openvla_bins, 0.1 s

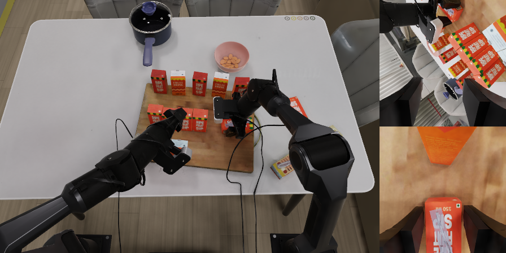R 130 -8 910, -27 40 87, -1 -91 41, 50. L -42 -14 688, 38 -44 81, -63 53 58, 54. Camera 863, 0 -43 -90

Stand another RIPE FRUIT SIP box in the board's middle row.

128 128 128 128 128 128 121 130 130 129 130 128 132 172
